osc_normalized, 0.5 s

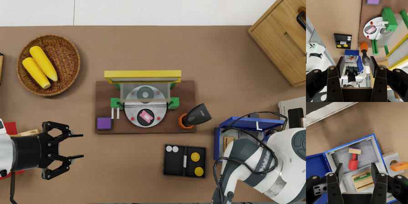R 399 -385 116, -12 -21 -97, -90 44 2, 53. L 437 225 311, 3 -60 -80, 100 5 0, 53. Camera 484 11 870, 13 1 -99, -1 -100 -1

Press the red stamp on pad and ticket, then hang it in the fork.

[-0.006, -0.033, -0.201, -0.002, 0.005, -0.029, -0.35, 0.000, 0.000, 0.000, 0.000, 0.000, 0.000, -0.22]
